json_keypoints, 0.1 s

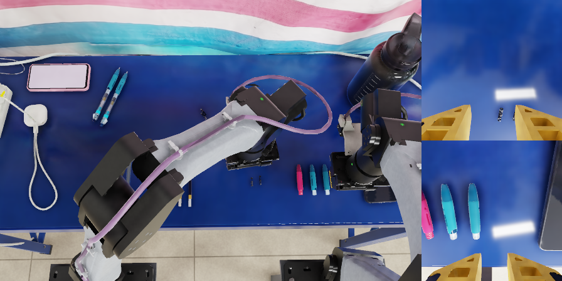R 187 -255 63, 0 0 -100, 0 -100 0, 17. L 239 -61 45, 1 -2 -100, 12 -99 2, 31. Camera 1 25 847, 33 -2 -94, -2 -100 1
{"right": {"points": [187.5, -255.4, 183.3, 186.9, -236.7, 63.4, 186.9, -273.5, 63.3]}, "left": {"points": [237.7, -58.1, 165.2, 242.3, -86.1, 45.8, 236.0, -35.2, 44.7]}}

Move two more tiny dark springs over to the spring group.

{"right": {"points": [187.6, -255.4, 183.3, 186.9, -237.4, 63.4, 186.9, -272.9, 63.3]}, "left": {"points": [263.6, -40.2, 174.9, 269.8, -65.6, 55.0, 257.6, -15.2, 54.9]}}
